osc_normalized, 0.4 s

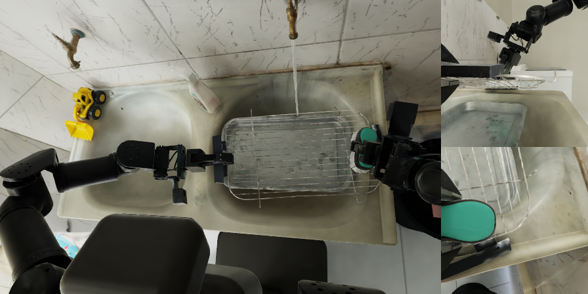R 378 -351 63, 44 14 -89, -13 -97 -22, 49. L 330 23 124, 9 -99 -11, 0 11 -99, 15. Camera 145 -196 867, 27 30 -91, 8 -95 -29

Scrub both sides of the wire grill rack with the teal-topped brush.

[-0.006, -0.006, 0.026, 0.000, 0.000, 0.000, 0.97, 0.000, 0.000, 0.000, 0.000, 0.000, 0.000, 1.00]
